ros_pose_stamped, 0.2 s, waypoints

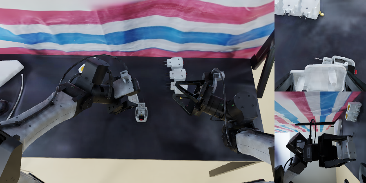R 301 -111 185, 42 91 0, 0 0 -100, 89. L 312 34 108, 20 -71 -68, -97 -26 -1, 59. Camera 1 -8 877, 39 3 -92, 2 -100 -2
right_pose: {position: {x: 0.3010, y: -0.1113, z: 0.1852}, orientation: {x: -0.691, y: 0.150, z: -0.151, w: 0.691}}
right_gripper: {position: 0.0893}
left_pose: {position: {x: 0.3123, y: 0.0341, z: 0.1078}, orientation: {x: 0.726, y: -0.559, z: 0.321, w: 0.240}}
left_gripper: {position: 0.0589}

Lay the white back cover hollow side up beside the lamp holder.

right_pose: {position: {x: 0.3021, y: -0.1115, z: 0.1821}, orientation: {x: -0.691, y: 0.155, z: -0.147, w: 0.690}}
right_gripper: {position: 0.0896}
left_pose: {position: {x: 0.2999, y: 0.0480, z: 0.0842}, orientation: {x: 0.738, y: -0.617, z: 0.215, w: 0.171}}
left_gripper: {position: 0.0539}
